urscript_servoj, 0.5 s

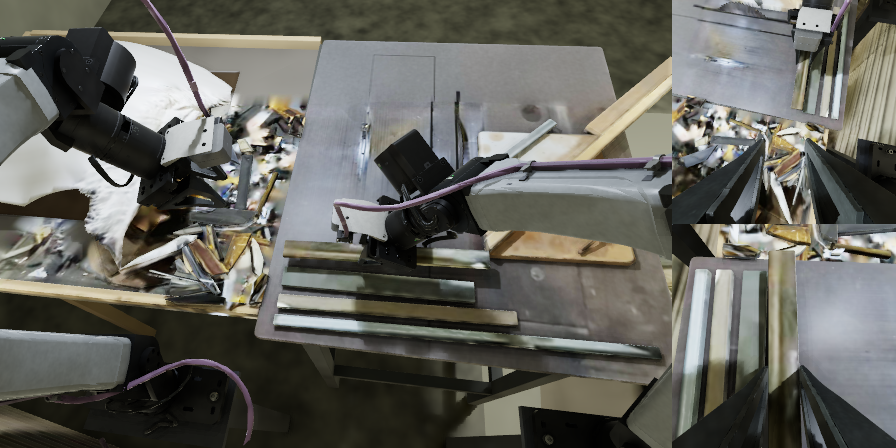R joints 46 108 62 -20 -22 -41, 239 30 41, -1 54 -84, 100 3 0, 29. L joints 5 80 66 -72 34 82, 250 237 182, 12 -55 -82, -98 -20 0, 39. Camera -29 12 619, 47 11 -87, 12 -99 -6
servoj([0.7993, 1.8932, 1.0861, -0.3407, -0.3921, -0.7116]) # right
rq_move(171) # right
servoj([0.0905, 1.3936, 1.1494, -1.2483, 0.5987, 1.4289]) # left
rq_move(143) # left

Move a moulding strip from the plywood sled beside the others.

servoj([0.7938, 1.8973, 1.0827, -0.3256, -0.4074, -0.7095]) # right
rq_move(211) # right
servoj([0.0872, 1.3852, 1.1601, -1.2684, 0.6067, 1.4246]) # left
rq_move(145) # left
